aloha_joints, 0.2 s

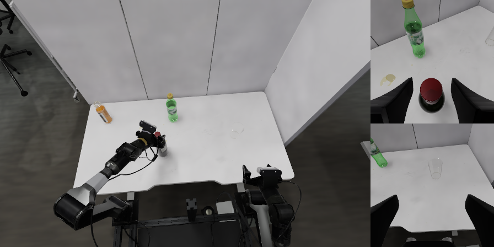R joints -4 1 -29 3 65 0, 103 -303 249, 86 3 -51, -2 -100 -9, 99. L joints -33 71 -44 1 17 0, 305 121 230, 65 -41 -64, -53 -84 0, 56. Camera -136 -6 1068, 51 -1 -86, -6 -100 -3
[-0.577, 1.232, -0.770, 0.016, 0.300, 0.003, 0.57, -0.074, 0.010, -0.502, 0.056, 1.133, -0.001, 1.00]

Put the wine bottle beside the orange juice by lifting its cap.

[-0.578, 1.254, -0.766, 0.020, 0.274, -0.002, 0.17, -0.074, 0.010, -0.502, 0.056, 1.133, -0.001, 1.00]
